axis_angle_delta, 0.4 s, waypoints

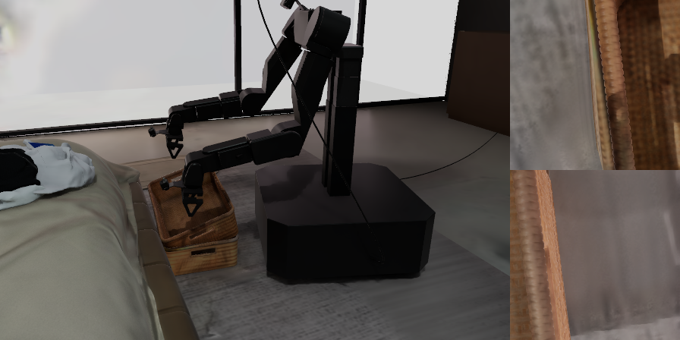R 655 -207 360, 13 -17 -98, 13 -97 19, 78. L 568 212 291, 14 -15 -98, 12 -98 17, 77. Base. Camera 469 1635 941, -8 -94 -34, -100 9 0

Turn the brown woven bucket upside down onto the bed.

right position: 1.0 1.1 -1.7; rotation: -0.06 1.00 0.02 12.7; gripper: 7.1
left position: -0.3 -1.3 -2.6; rotation: -0.41 0.90 0.11 14.9; gripper: 7.1
